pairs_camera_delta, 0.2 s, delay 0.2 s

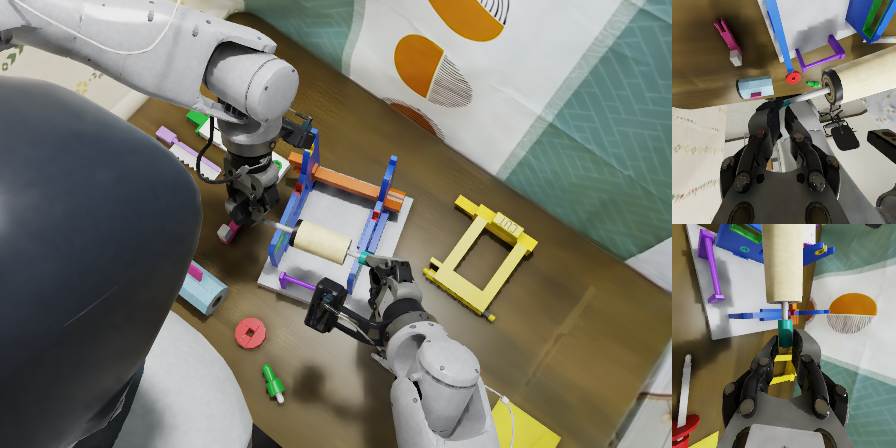R 63 60 966, -23 -53 82, 28 -84 -46, 18. L -121 -10 975, -7 67 74, 80 49 -36, 1. Camera 1105, 0 -33 -94

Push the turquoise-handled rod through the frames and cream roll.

R: position x=+0 y=+0 z=+0 rotation rx=+0.0 ry=+0.1 rz=-0.1 grip=-18 | L: position x=+7 y=-10 z=-21 rotation rx=-0.1 ry=+1.7 rz=+0.8 grip=-1
